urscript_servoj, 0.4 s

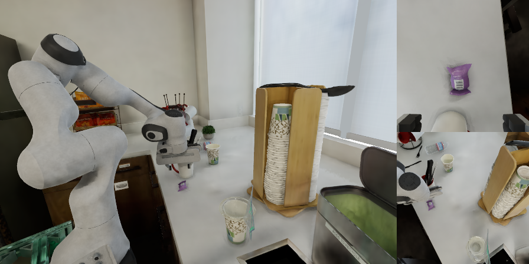R joints 114 41 -80 -152 91 135 125, 376 178 113, 13 23 -96, -86 50 0, 76. Camera -19 -571 519, 54 79 -27, 81 -58 -6
servoj([1.9891, 0.7207, -1.3928, -2.6480, 1.5836, 2.3647, 2.1877])
rq_move(5)

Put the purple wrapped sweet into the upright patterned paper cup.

servoj([1.9180, 0.7178, -1.3223, -2.6456, 1.6489, 2.3781, 2.1200])
rq_move(0)
